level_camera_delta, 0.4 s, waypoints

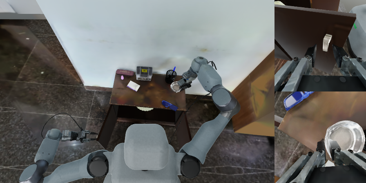R 330 1151 652, -22 97 -10, -52 -3 85, 10. L -317 1284 326, 89 44 10, 10 2 -100, 36. Camera 1207, -1 87 49, 100 1 0

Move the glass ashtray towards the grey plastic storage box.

R436502484500497500490 L500500500500500500501
